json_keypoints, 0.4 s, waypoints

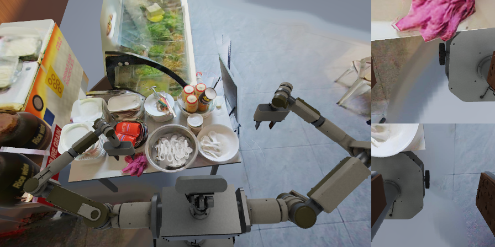R 424 -370 434, -1 0 -100, 0 -100 0, 66. L 359 404 228, -3 0 -100, -1 -100 0, 84. Camera -128 43 1385, 52 0 -85, -3 -100 -2
{"right": {"points": [424.5, -369.8, 554.2, 423.6, -327.1, 434.2, 423.7, -412.6, 434.2]}, "left": {"points": [361.8, 404.1, 348.0, 357.9, 352.0, 228.1, 359.4, 456.0, 228.0]}}

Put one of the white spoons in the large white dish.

{"right": {"points": [445.7, -238.1, 486.4, 451.1, -202.9, 366.4, 452.0, -274.4, 366.7]}, "left": {"points": [361.8, 404.2, 347.9, 358.0, 352.2, 228.1, 359.4, 455.6, 227.9]}}
